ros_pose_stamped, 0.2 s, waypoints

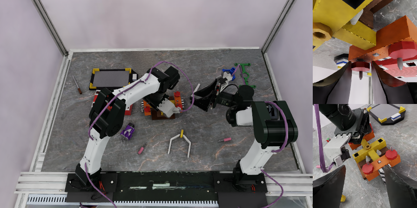R 330 -136 152, 34 94 4, 89 -31 -34, 59. L 379 77 77, 21 18 -96, -75 66 -4, 28. Camera -172 6 956, 50 3 -86, 1 -100 -3
right_pose: {position: {x: 0.3302, y: -0.1361, z: 0.1524}, orientation: {x: -0.628, y: -0.294, z: -0.509, w: 0.510}}
right_gripper: {position: 0.0594}
left_pose: {position: {x: 0.3787, y: 0.0770, z: 0.0774}, orientation: {x: -0.412, y: 0.900, z: 0.041, w: 0.135}}
left_gripper: {position: 0.0279}

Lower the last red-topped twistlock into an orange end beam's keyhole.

right_pose: {position: {x: 0.3303, y: -0.1361, z: 0.1526}, orientation: {x: -0.627, y: -0.295, z: -0.510, w: 0.510}}
right_gripper: {position: 0.0596}
left_pose: {position: {x: 0.3777, y: 0.0758, z: 0.0757}, orientation: {x: -0.412, y: 0.900, z: 0.042, w: 0.135}}
left_gripper: {position: 0.0260}
